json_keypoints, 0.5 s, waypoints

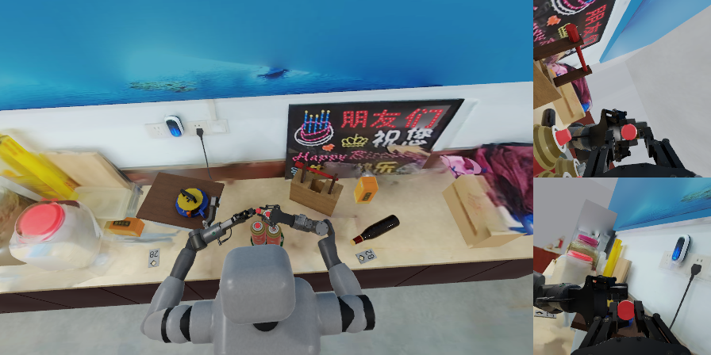R 397 3 275, 18 91 37, 87 -32 38, 20. L 404 39 266, 30 -89 34, -31 24 92, 36. Camera -85 -13 1249, 55 -1 -83, -5 -100 -2
{"right": {"points": [376.3, -106.9, 230.2, 380.0, 9.0, 267.1, 414.7, -3.8, 282.1]}, "left": {"points": [368.1, 146.1, 226.2, 395.3, 45.7, 292.4, 412.5, 32.0, 240.6]}}

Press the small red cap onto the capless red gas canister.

{"right": {"points": [376.3, -106.7, 230.0, 388.6, 5.9, 270.8, 406.0, -0.5, 278.3]}, "left": {"points": [371.7, 132.1, 231.9, 398.4, 31.8, 298.3, 415.3, 17.9, 247.0]}}
